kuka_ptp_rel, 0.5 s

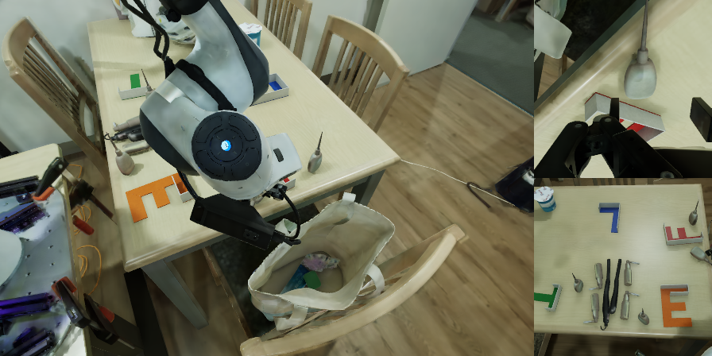R joints -39 26 22 -134 56 156 -110, 512 -89 92, 27 43 -86, -66 73 16, 67. Camera 353 -426 584, 31 54 -78, 87 -50 0

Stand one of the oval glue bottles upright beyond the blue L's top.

PTP_REL {A1 0.13, A2 1.19, A3 0.34, A4 0.51, A5 0.41, A6 0.82, A7 -0.44}
GRIP(67.5)
